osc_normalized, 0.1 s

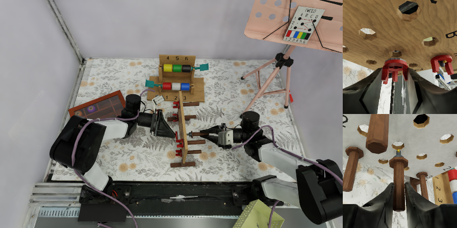R 218 -86 134, 5 99 -16, 82 5 57, 15. L 220 39 135, -11 -99 -13, -57 -5 82, 37. Camera -125 44 896, 50 0 -87, 1 -100 1

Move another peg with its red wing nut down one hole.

[0.012, 0.012, 0.011, 0.005, -0.003, -0.002, 1.00, 0.009, -0.013, 0.003, -0.001, -0.003, 0.004, 0.50]
